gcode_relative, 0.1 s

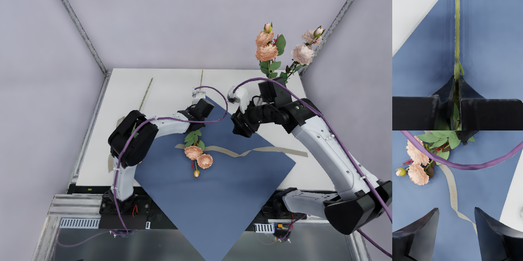R 254 -122 228, 32 62 -72, 89 -46 -1, 50. L 399 30 28, 72 -3 -69, -6 -100 -1, 3. Camera -114 15 842, 49 2 -87, 3 -100 -1

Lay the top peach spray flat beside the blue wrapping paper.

T1 G91 G1 X0.0 Y0.0 Z0.0 A0.0 B0.0 C0.0 S49.9
T2 G91 G1 X-0.9 Y-0.3 Z-1.3 A-0.3 B0.3 C0.0 S41.8
